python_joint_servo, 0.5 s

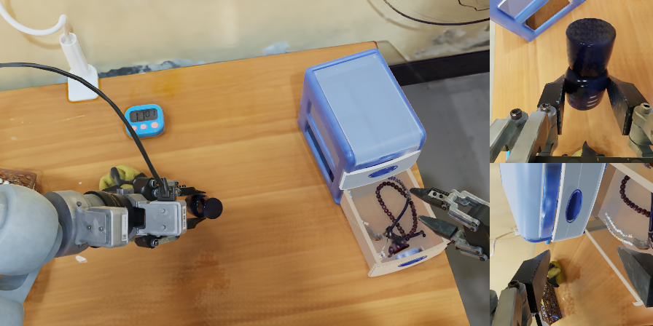R joints -104 40 52 122 138 -25 22, 409 -254 133, 70 52 -48, -37 -31 -87, 62. L joints 37 -43 -1 -110 5 11 64, 465 63 144, 27 -69 -67, -86 14 -50, 35. Camera 102 66 943, 46 -9 -88, -19 -98 0
right.servo_j([-1.810, 0.699, 0.909, 2.130, 2.405, -0.436, 0.380])
right.gripper.move(0.062)
left.servo_j([0.647, -0.743, -0.018, -1.913, 0.079, 0.187, 1.123])
left.gripper.move(0.035)

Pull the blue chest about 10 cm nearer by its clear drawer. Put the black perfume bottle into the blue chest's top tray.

right.servo_j([-1.703, 0.770, 0.765, 2.044, 2.301, -0.371, 0.125])
right.gripper.move(0.060)
left.servo_j([0.501, -0.800, 0.080, -1.938, 0.205, 0.190, 1.192])
left.gripper.move(0.021)
